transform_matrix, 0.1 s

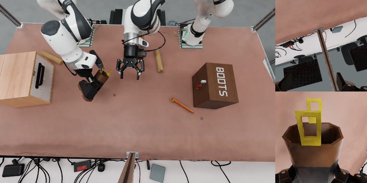R 571 -218 277, 21 17 -96, 79 54 27, 75. L 569 -15 350, 90 -5 -43, 17 95 25, 89. Camera 836 32 936, -32 -1 -95, -2 100 0
right matrix: -0.570 0.793 0.213 0.571 0.821 0.544 0.172 -0.218 0.021 0.273 -0.962 0.277; gripper: 0.075
left matrix: -0.397 0.167 0.903 0.569 0.296 0.954 -0.047 -0.015 -0.869 0.249 -0.428 0.350; gripper: 0.089

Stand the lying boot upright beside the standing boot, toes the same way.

right matrix: -0.670 0.692 0.270 0.604 0.742 0.620 0.254 -0.203 0.008 0.370 -0.929 0.296; gripper: 0.036
left matrix: -0.305 0.274 0.912 0.559 0.403 0.905 -0.137 -0.060 -0.863 0.326 -0.387 0.362; gripper: 0.088
